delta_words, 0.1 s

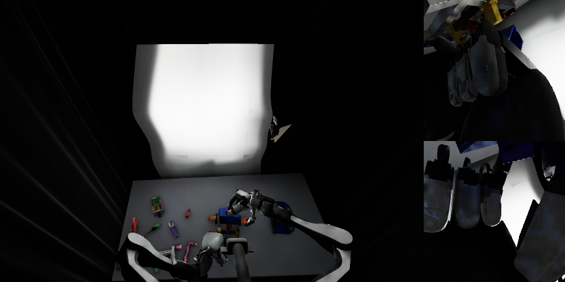R 79 1021 499, -92 37 -14, -5 -47 -88, 34, tips 30 105 75, 33 44 81, 25 75 10, 40 75 -2, 55 74 -17. L 50 1095 320, 86 50 -5, 7 -2 100, 35, tips 34 -104 70, 35 -42 73, 16 -73 11, 31 -72 -4, 44 -72 -18. Camera 1193, -1 71 71, 100 2 0

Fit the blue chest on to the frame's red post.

R left 1 down 4 away 1 tipaway 0 close 34t500500500i500500500 L right 6 down 9 away 1 tipaway 0 close 3t500500500i500500500
